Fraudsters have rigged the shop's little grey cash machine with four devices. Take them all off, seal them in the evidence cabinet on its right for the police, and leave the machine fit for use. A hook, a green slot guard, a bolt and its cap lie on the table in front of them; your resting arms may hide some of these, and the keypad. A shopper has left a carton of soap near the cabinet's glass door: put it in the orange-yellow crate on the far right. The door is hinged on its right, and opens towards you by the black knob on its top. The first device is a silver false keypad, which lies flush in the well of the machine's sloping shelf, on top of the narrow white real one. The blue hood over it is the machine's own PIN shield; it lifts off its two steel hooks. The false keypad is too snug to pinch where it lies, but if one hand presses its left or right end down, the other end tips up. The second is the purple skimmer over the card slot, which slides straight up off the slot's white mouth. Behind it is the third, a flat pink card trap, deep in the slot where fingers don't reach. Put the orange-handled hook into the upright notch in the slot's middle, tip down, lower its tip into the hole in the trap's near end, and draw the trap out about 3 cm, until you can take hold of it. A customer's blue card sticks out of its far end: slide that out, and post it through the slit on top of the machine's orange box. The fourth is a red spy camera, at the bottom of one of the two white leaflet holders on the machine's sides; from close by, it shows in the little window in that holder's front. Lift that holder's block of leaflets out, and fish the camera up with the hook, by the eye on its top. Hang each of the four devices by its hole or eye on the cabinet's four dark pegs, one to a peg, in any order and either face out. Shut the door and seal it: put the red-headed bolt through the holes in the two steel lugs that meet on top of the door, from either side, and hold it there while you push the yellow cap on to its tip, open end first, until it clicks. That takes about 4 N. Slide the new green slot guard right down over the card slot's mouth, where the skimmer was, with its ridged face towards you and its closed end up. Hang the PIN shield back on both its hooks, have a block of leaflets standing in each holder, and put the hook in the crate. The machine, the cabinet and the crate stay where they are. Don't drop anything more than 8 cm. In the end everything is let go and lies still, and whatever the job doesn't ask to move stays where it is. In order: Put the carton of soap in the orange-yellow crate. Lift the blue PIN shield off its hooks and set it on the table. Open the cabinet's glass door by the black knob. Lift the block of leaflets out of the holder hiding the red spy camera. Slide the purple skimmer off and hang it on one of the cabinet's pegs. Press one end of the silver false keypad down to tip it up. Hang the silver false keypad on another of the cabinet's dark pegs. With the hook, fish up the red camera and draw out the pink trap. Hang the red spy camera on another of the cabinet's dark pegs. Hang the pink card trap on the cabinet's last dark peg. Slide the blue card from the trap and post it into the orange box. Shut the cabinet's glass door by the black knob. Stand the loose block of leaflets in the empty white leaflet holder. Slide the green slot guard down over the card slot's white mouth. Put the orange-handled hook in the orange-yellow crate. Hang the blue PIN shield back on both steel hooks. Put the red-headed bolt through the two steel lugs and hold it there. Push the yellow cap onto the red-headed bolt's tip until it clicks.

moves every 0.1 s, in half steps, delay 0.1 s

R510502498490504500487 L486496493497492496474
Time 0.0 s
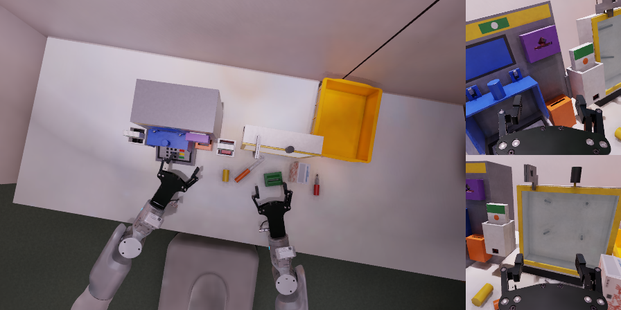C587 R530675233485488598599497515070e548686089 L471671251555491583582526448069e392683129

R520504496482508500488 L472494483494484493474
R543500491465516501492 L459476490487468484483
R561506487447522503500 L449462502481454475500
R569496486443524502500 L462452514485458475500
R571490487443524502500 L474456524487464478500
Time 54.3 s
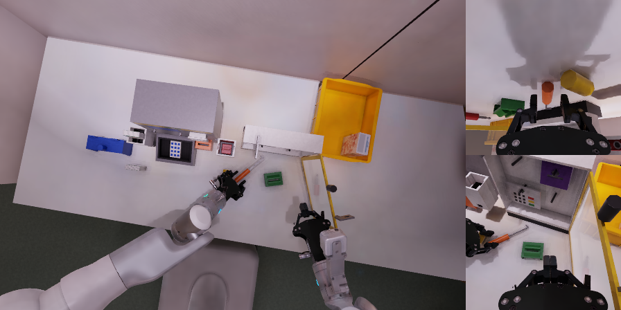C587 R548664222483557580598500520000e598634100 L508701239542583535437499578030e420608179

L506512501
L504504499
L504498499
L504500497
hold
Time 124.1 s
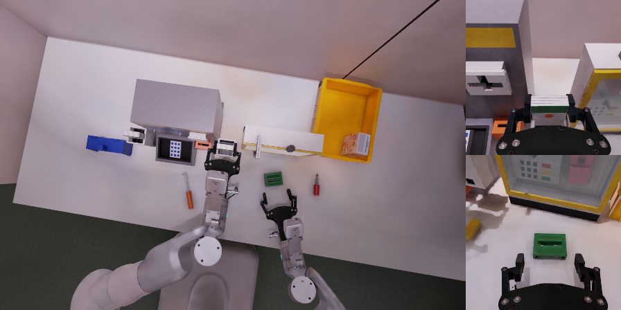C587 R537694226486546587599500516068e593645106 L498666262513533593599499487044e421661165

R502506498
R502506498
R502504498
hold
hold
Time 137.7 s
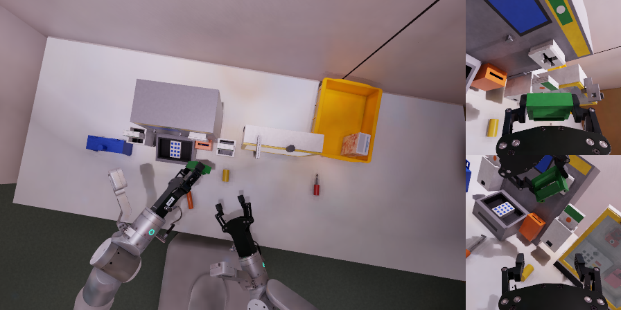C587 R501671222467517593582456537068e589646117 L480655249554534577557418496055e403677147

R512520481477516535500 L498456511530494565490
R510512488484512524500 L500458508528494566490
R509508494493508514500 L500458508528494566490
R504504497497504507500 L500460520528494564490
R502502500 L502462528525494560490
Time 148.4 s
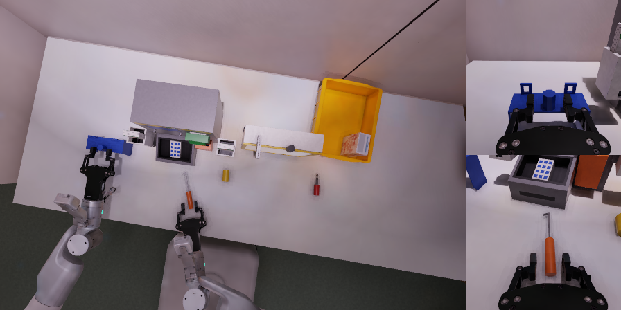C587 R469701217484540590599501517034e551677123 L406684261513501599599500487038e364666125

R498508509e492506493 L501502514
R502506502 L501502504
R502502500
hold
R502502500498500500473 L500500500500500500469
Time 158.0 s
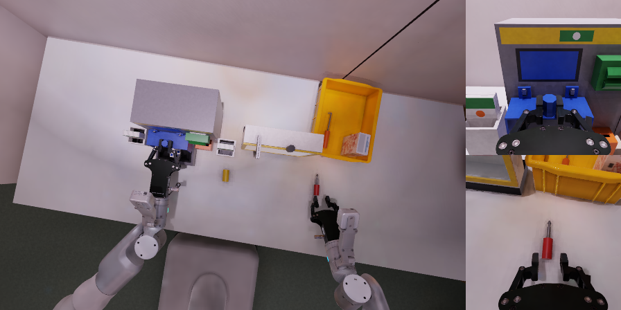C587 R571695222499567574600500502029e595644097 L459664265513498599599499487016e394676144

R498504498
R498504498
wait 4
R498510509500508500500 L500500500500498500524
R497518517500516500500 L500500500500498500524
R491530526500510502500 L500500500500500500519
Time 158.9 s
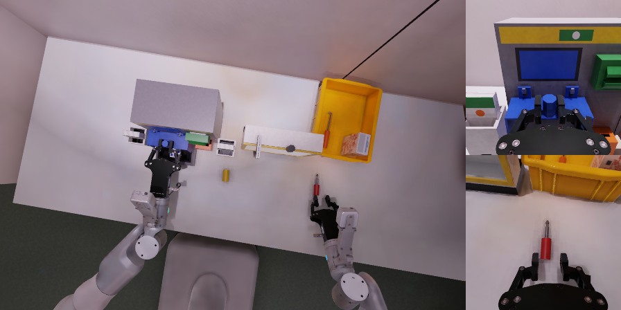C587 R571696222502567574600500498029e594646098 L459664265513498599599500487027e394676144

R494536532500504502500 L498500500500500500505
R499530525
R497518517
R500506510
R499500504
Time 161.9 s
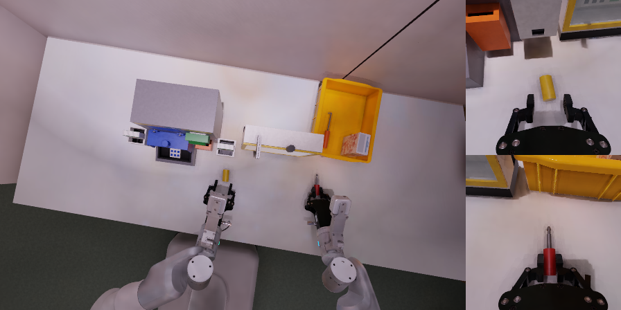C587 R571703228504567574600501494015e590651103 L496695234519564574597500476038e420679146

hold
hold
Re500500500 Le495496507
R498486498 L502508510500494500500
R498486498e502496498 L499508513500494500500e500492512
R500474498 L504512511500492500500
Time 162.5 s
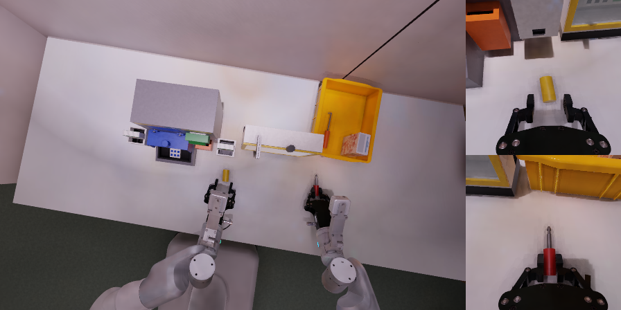C587 R570703228504567574600501494015e591651103 L496696235517564575598500478038e420678147

R502482498e504494497 L500508510502494502500e501490514
R504488501e502496498 L502504502e491488516
R495456497505496495490 L501514514500490500500
R493458497505496495490e509486492 L501514514500490500500e507490513
R489438498509492492490 L507524515500490500500
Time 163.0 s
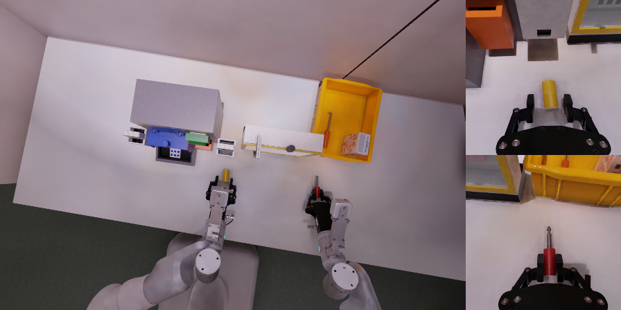C587 R569696227504566575600499496015e592649102 L496699237512564576599500484038e421676150

R493458495505494495490e509486494 L501514516500492500500e509488514
R481452508518480480490 L504514507498494500500
R483474508514482481490e507486492 L501502506e502490512
R473470506517474476490 L503508505500496500500
R465450518529462463490 L500504508
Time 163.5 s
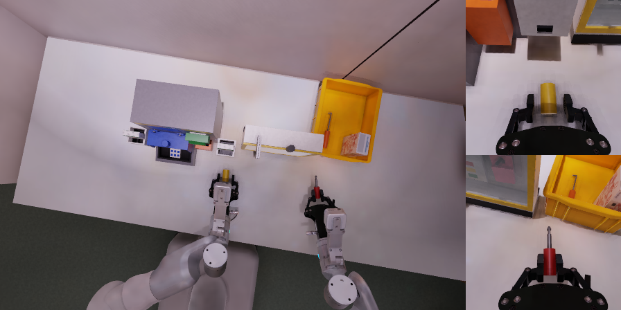C587 R565686228501556583599485509015e594645100 L497703240507565576600500490038e423674152

R457448517532456459490
R457450517534456458490
R457450517534456458490
R459452517532456459490
R461450518532458459490
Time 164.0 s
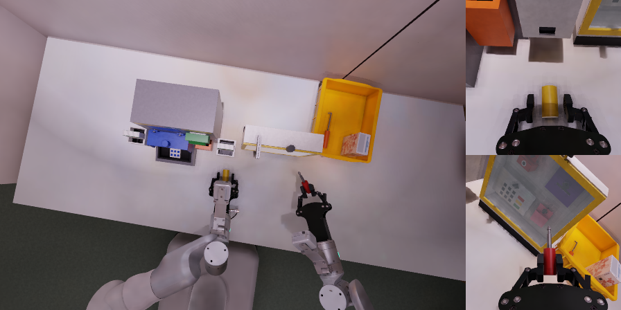C587 R553671233481531593575444534015e596640099 L497703240507564576600500491038e424673153

R463450520534458458490
R461448520534456458490
R459450521534458458490
R460446523534458458490
R458448525533458461490
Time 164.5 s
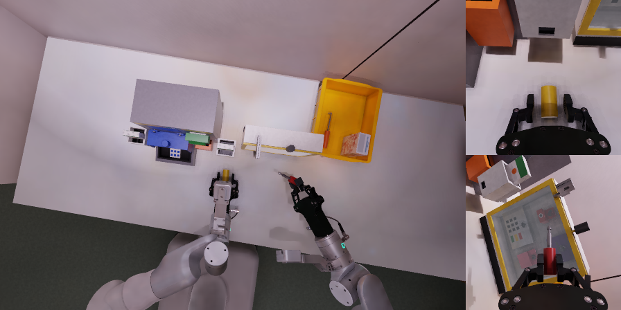C587 R543660237455515588536413533015e596639103 L497703240507564576600500491038e424673153

R463444530533462462490
R474456544521476475490
R483464557510488490490
R489478543504494497490
R494486530 Le496494509
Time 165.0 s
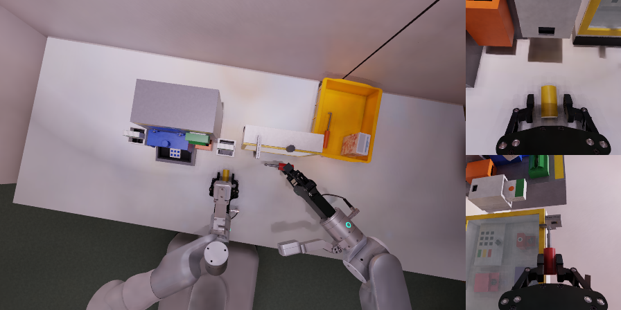C587 R534648247435512575503402518015e591640118 L497703240507564576600500491038e424673153

R499496515 Le496494509
R499498504 L496498503
hold
hold
hold
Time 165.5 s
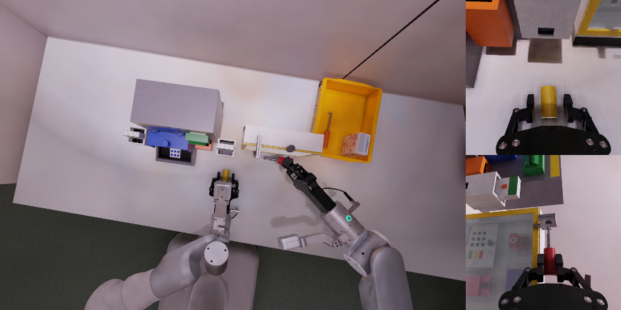C587 R534647250435511575503402517015e589640121 L497703240507564576600500491038e423672154

L500500498500500500471
L500500500500500500471
L500500500500500500480
L500498500500500500491
L500500500500500500490
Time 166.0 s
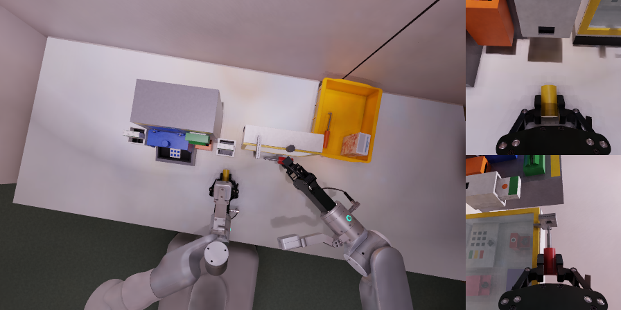C587 R534647250435512575503402518015e589640121 L497703240507564576600500491020e423672154

L500500500500500500490
hold
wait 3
L500486498500504500490
L497470495500510500490
L490436490502520500490
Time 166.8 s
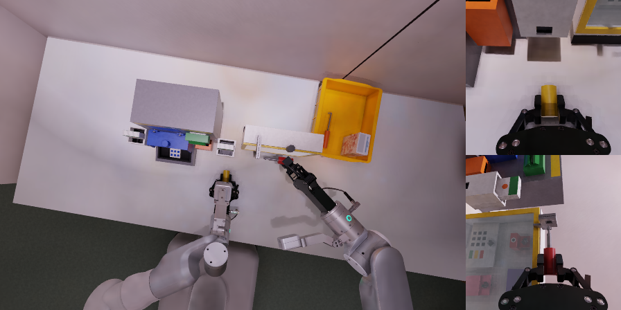C587 R534647250435512575503402518015e589640121 L497703240508565576599500490020e422672154

L483412487502528500490
L483406495519536510490
L488412502537542521490
L495438503545542529490
L497452507548540533490e427458521
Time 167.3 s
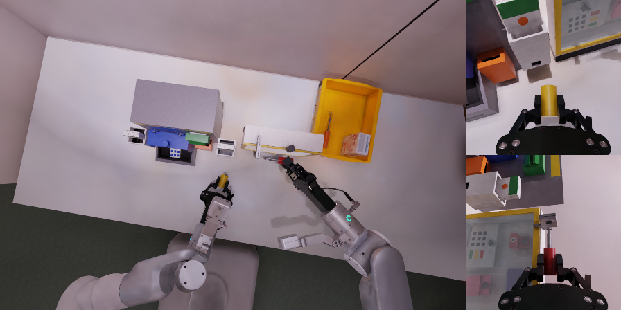C587 R534647250435512575503402518015e589640121 L495683237525557578592511462020e408668158

L497458507548542533490e427448521
L497458505548542533490
L495456507550540533490
L497456507550540533490
L498456509550538533490
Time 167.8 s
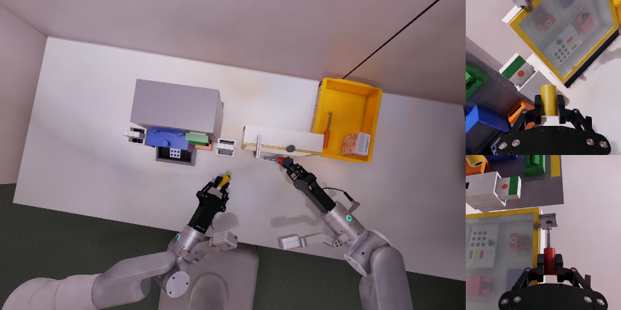C587 R534647250435512575503402518015e589640121 L497670239548526584560560447020e388652164

L498456509549538531490
L496458509550540533490
L492460512550538533490
L495456515549536531490
L497456515547538531490
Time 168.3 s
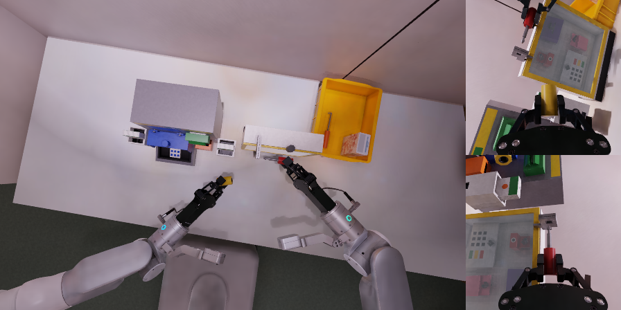C587 R534647250435512575503402518015e589640121 L498659239573508568520592468020e378635167

L508452539540530526490
L517446564531522520490
L526456564517512511490
L522470565507502503490e541500522
L517484543e531510514
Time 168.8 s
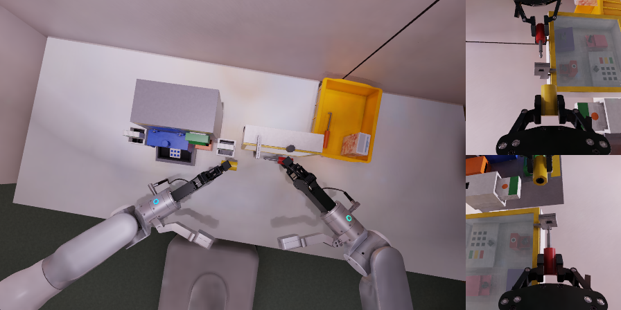C587 R534647250435512575503402518015e589640121 L501649249585506553499600491020e381625170

L508494529
L505500513
L503500504
hold
hold
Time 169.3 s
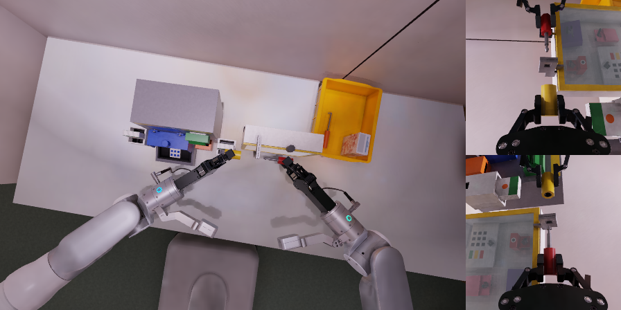C587 R534647250435512575503402518015e589640121 L503648255585505552499600492020e386627173

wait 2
R497500505
R494500509
R490502512500498502490
R490502512
R489500508
R489498504
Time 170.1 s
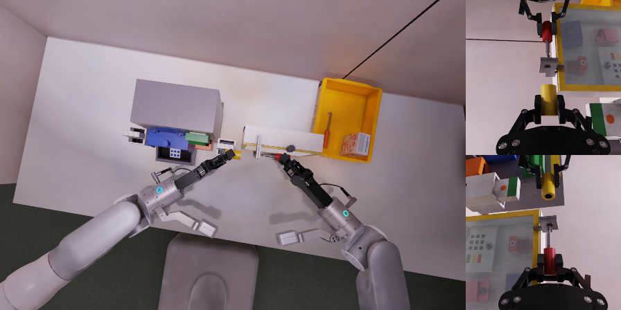C587 R532648252434511574503402518015e588640124 L503648255585505553499600492020e386627172

R488498502
R486498501
R482498502
R480500502
R486500501
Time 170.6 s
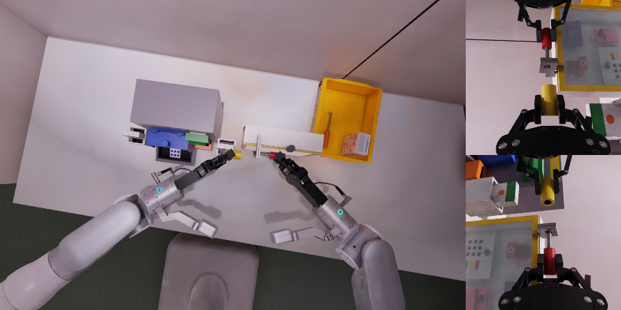C587 R529647253434511575503402518015e587641125 L503648255585505552499600492020e386627173

R488498500
R486498501
R482500502
R488500500
R490498500
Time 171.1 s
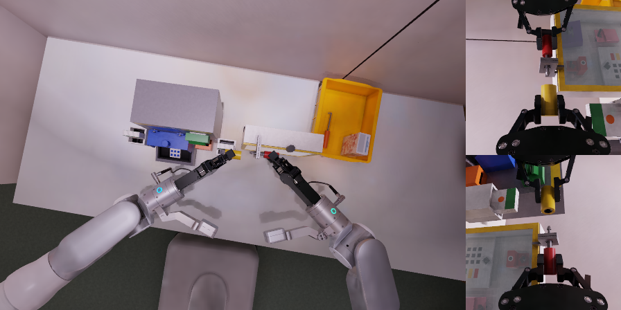C587 R526648253434511575503402518015e586641126 L503648255585505552499600492020e386627173

R488498500
R488500500
R494500501
hold
hold
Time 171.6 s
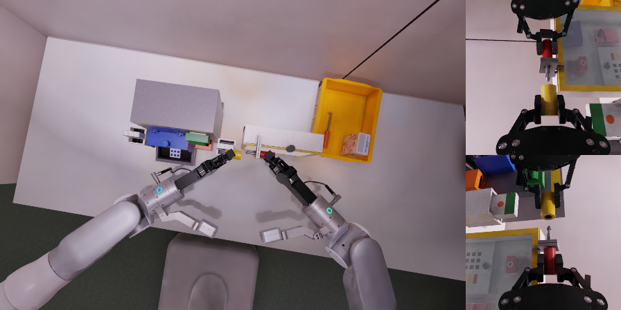C587 R523648253434511574503402518015e586641127 L503648255585505552499600492020e386627173

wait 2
L506500507
L511500512500498498490
L513500512
L516500507
L517498503
L516498501
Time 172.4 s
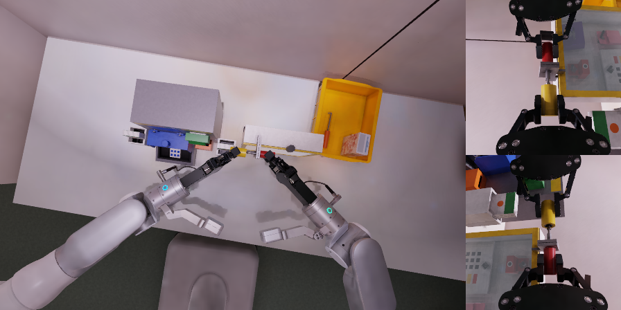C587 R523647253434511574503402518015e586641127 L506648257585505553499600492020e389627174

L510500500
L510500498
L512500498
L512500498
L514500497
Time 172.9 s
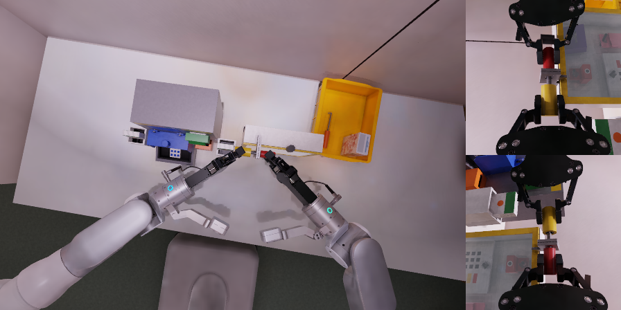C587 R523647253434511575503402518015e586641127 L509648257584505554500600492020e391628174

L516500497
L513500495
L506498499
hold
hold
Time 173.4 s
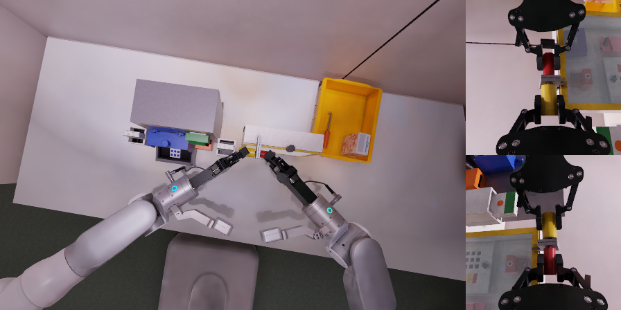C587 R523647253434511575503402518015e586641127 L511648257584505554500600492020e392628175

hold
hold
hold
L500500498
L498500498
L494500499
L492500500
L494500499
L496500501
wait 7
R502500500500500500517 L498500500500498500519
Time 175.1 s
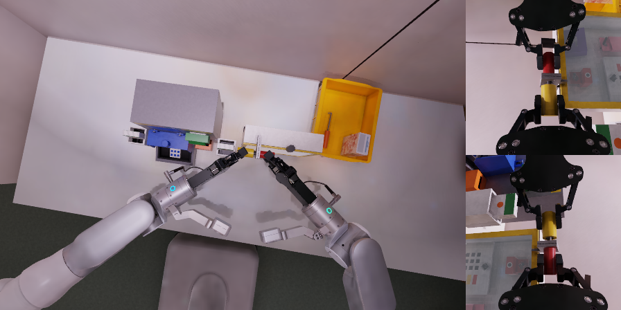C587 R523647253434511574503402518015e586641127 L510647256585505553500600492020e392628175

R502500500500500500517 L498500500500498500519
R500500500500498500513 L500502502500500500514
hold
hold
R496500499
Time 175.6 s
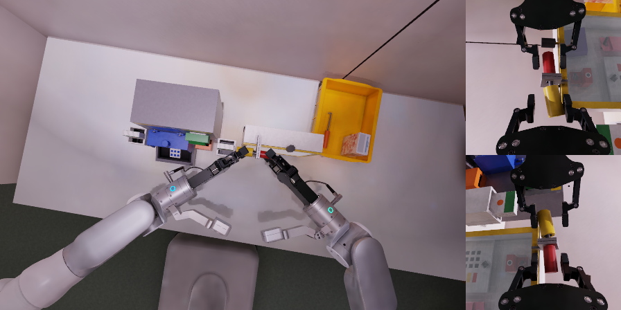C587 R524647253434511574503402518030e586641127 L510647256584504553500600492037e392628175

R496500499
hold
hold
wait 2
R508498490 L489500494
R517498482 L479498488
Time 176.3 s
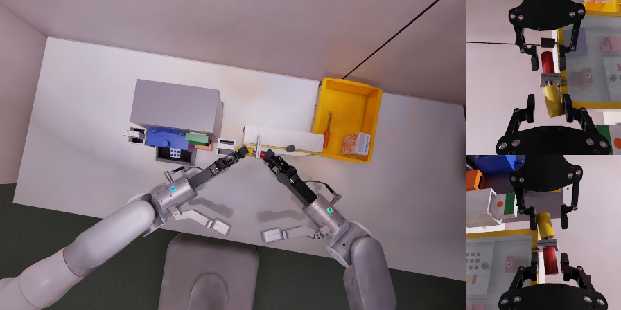C587 R523647253433511574503402518030e586641126 L510648256584505553500600492037e390628174

R541496461 L453496471
R558492443 L432494459
R562492442 L428494460
R553494448 L437494464
R537496464 L458494474
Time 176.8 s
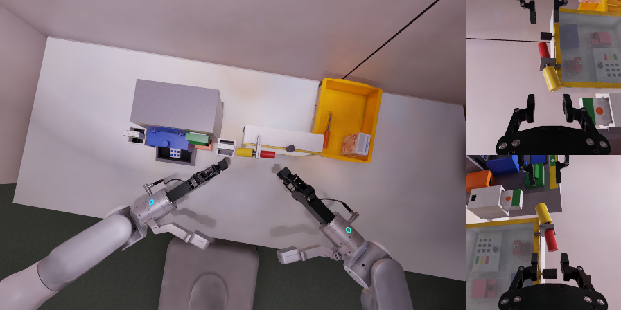C587 R532646243433511574503402518030e592638116 L498647249584505553500600491037e379626169

R526498476 L472496485
R510496490 L488496492
R505496497 L495498497
R504498499
R504498499
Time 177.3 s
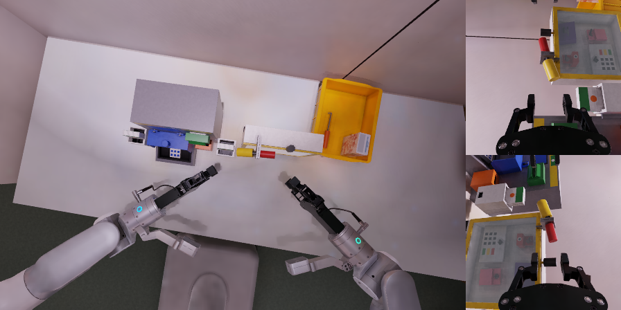C587 R537645238433511574503402518030e595636110 L492647245584505554500600491037e373626165

R504498499
R504498499
hold
hold
hold
hold
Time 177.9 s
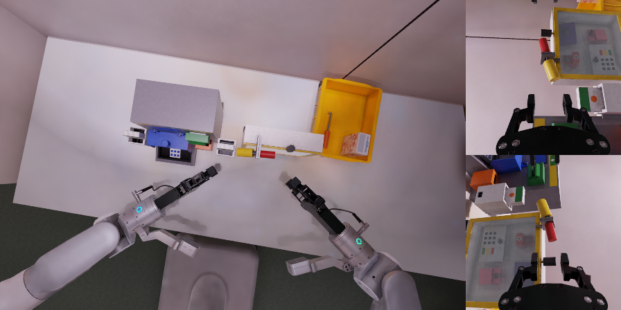C587 R537645237433511574503402518030e595636110 L492647245584505554500600492037e373625165

hold
hold
hold
hold
hold
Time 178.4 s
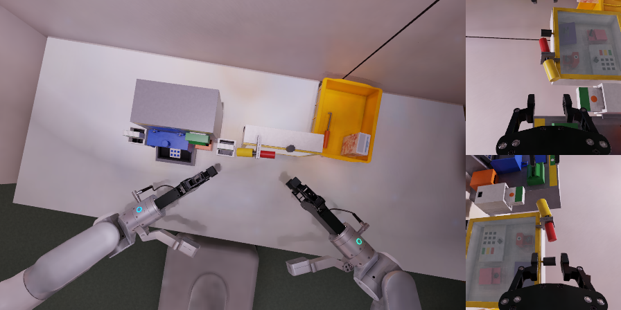C587 R537645237433511574503402518030e595636110 L492647245584505554500600492037e373625165

hold
hold
hold
hold
hold
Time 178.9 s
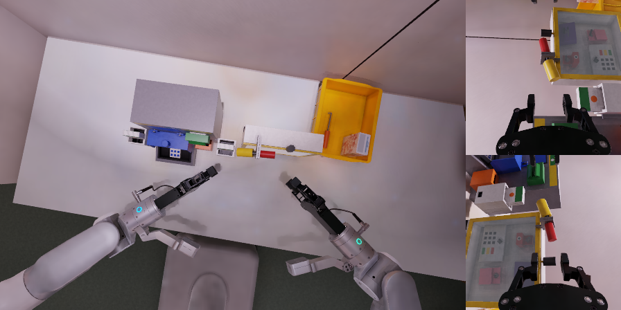C587 R537645237433511574503402518030e595636110 L492647245584505554500600492037e373625165

done
